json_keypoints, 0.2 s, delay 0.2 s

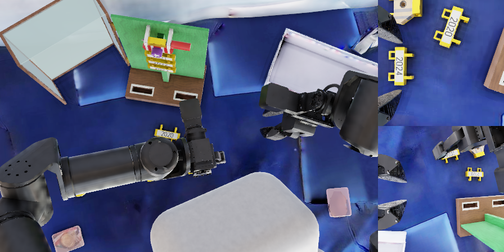R 320 -181 127, 13 36 -92, 94 -35 0, 32. L 256 -6 6, 0 -1 -100, 1 -100 1, 82. Camera 151 33 1132, 18 -3 -98, -15 -99 0
{"right": {"points": [304.3, -223.6, 237.8, 296.1, -171.9, 126.8, 344.5, -189.8, 126.9]}, "left": {"points": [255.8, -4.5, 126.1, 256.3, -57.1, 6.9, 255.2, 44.7, 5.4]}}

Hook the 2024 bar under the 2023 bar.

{"right": {"points": [304.3, -223.6, 237.9, 295.5, -171.6, 126.9, 345.3, -190.0, 127.0]}, "left": {"points": [255.8, -5.2, 126.1, 256.2, -45.4, 6.8, 255.4, 31.1, 5.5]}}
